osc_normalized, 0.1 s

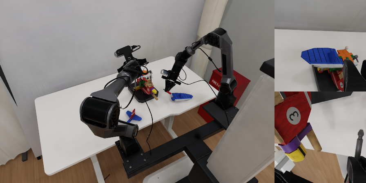R 241 -85 104, -27 56 -78, -30 -82 -48, 5. L 273 153 359, 83 -32 -47, -21 -94 28, 16. Camera -392 449 840, 66 -33 -68, -45 -89 0

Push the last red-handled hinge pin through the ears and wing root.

[0.000, -0.027, -0.037, -0.022, 0.048, -0.060, 1.00, 0.000, 0.000, 0.000, 0.000, 0.000, 0.000, 0.67]
